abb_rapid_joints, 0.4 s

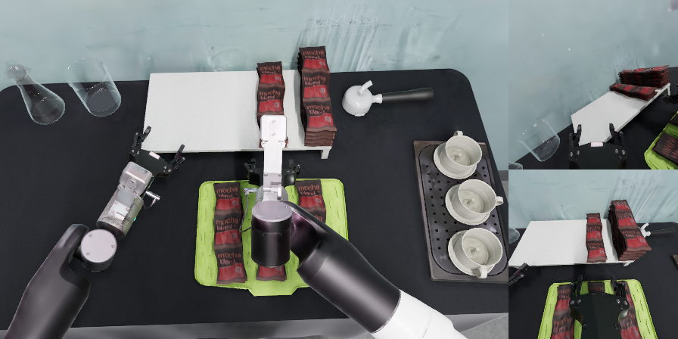R joints 34 10 -54 -92 71 30 -73, 523 -8 107, 77 -1 -64, -1 -100 0, 69. L joints -11 35 27 -82 -15 -6 1, 571 219 111, 94 -32 -12, -34 -87 -36, 69. Camera 149 1 862, 43 3 -90, 3 -100 -2
T_ROB_R: MoveAbsJ [33.8,10.1,-54.2,-92.3,70.5,30.5,-72.6], vmax, fine, tool0;
T_ROB_R: g_MoveTo 69.1;
T_ROB_L: MoveAbsJ [-11.2,34.7,26.7,-81.9,-14.7,-6.4,0.8], vmax, fine, tool0;
T_ROB_L: g_MoveTo 69.4;

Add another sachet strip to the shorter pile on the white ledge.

T_ROB_R: MoveAbsJ [17.6,12.2,-56.4,-104.4,61.0,28.0,-76.5], vmax, fine, tool0;
T_ROB_R: g_MoveTo 69.4;
